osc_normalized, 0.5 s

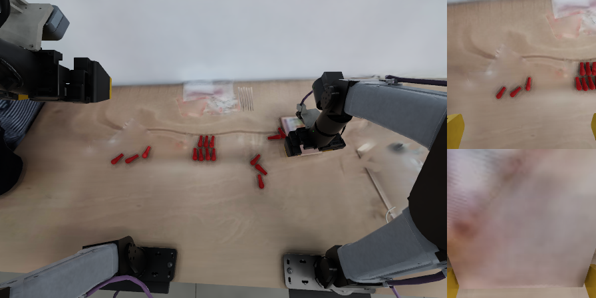R 311 -222 18, 0 -1 -100, 19 -98 1, 87. L 279 274 300, 46 0 -89, -1 -100 0, 93. Camera 53 2 555, 43 4 -90, 4 -100 -2

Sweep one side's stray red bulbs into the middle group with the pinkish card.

[-0.055, 0.353, -0.002, 0.000, -0.001, 0.183, -0.54, 0.000, 0.000, 0.000, 0.000, 0.000, 0.000, -1.00]
